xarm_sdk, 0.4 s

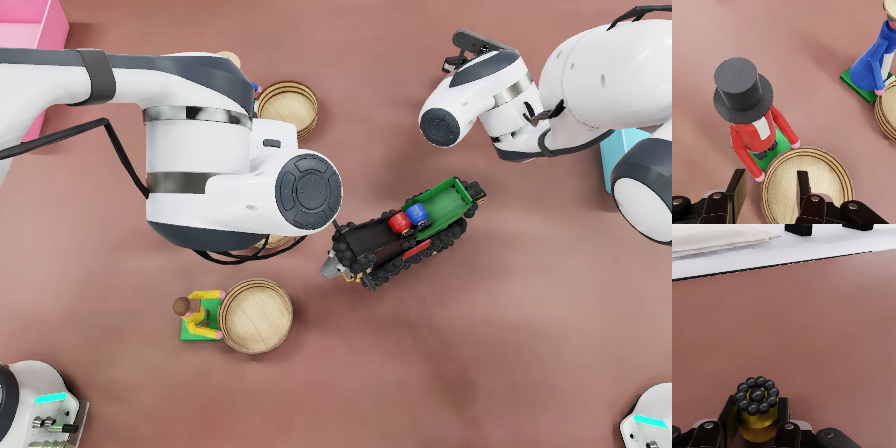R 702 -266 19, 77 -39 -51, -44 -90 1, 29. L 315 179 191, 37 41 -83, 74 -67 0, 36. Camera -4 -1 896, 36 3 -93, 3 -100 -2
right.set_servo_cartesian([702.2, -266.5, 19.3, 179.0, -59.1, -25.6])
right.set_gripper_position(284)
left.set_servo_cartesian([314.6, 179.2, 191.5, -179.8, -33.4, 47.6])
left.set_gripper_position(352)

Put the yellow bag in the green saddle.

right.set_servo_cartesian([700.0, -268.5, 32.4, 179.1, -59.0, -26.2])
right.set_gripper_position(0)
left.set_servo_cartesian([314.6, 178.9, 191.2, -179.8, -33.3, 47.6])
left.set_gripper_position(349)
